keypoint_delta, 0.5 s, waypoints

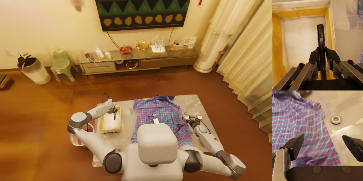R 534 1311 623, -3 70 71, 99 10 -5, 83. L -276 1239 666, 1 97 25, 100 -2 4, 13. Camera 1427, -2 78 62, 100 3 0

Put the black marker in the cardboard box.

R603506512523526486522512469 L418579497484502495510501496
